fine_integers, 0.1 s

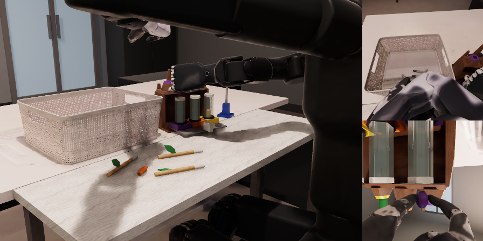R 550 -20 133, 80 -43 -42, 47 88 0, 14, tips 7 98 169, 8 137 178, -12 101 122, -23 102 122, -37 101 124. L 469 190 305, 80 -6 -59, -8 -100 0, 38, tips 29 104 164, 31 166 168, 30 111 106, 50 114 101, 65 118 97. Camera -250 746 357, 69 -67 -28, -70 -72 0
54961,-1973,13269,4883,19572,-3102,1428,684,9765,16910,848,13743,17794,-1225,10136,12205,-2310,10191,12153,-3698,10141,12359,46891,19003,30467,27702,-1091,13980,3824,2917,10423,16360,3076,16553,16822,3011,11124,10635,4955,11391,10104,6528,11764,9679

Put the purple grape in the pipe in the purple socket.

54883,-2034,12885,4805,19688,-3114,1245,685,9754,16914,847,13754,17797,-1225,10136,12205,-2310,10191,12153,-3697,10141,12359,46893,18997,30459,27705,-1106,13992,3819,2915,10495,16349,3077,16488,16816,3011,11124,10634,4955,11391,10104,6528,11764,9679
